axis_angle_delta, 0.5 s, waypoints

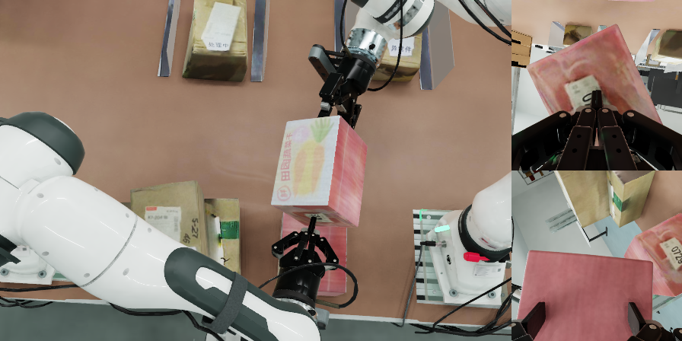R 155 -158 258, -92 38 -13, -8 -48 -87, 89. L -39 -125 264, 91 -24 -33, 20 97 -15, 1. Camera -231 -14 1160, 31 0 -95, 4 -100 1

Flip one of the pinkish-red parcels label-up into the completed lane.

right position: 2.9 -0.6 -0.2; rotation: 0.87 0.08 0.48 26.7; gripper: 8.9
left position: 8.8 0.3 -0.1; rotation: 0.91 -0.41 0.00 26.7; gripper: 0.0
